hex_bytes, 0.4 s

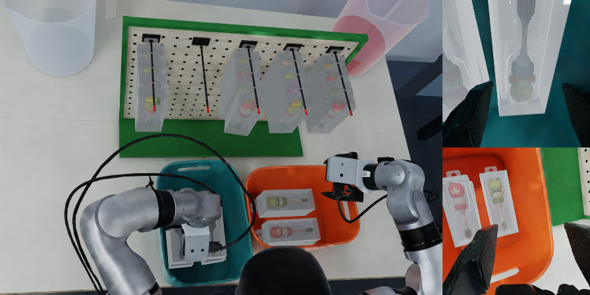R 406 771 307, -38 89 26, 6 -26 96, 60. L 123 900 225, -11 99 6, -99 -10 -13, 61. Camera 978, 21 89 41, 97 -23 0

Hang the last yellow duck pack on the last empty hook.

80080080080080080046B81C7E68FC80C806804BF9
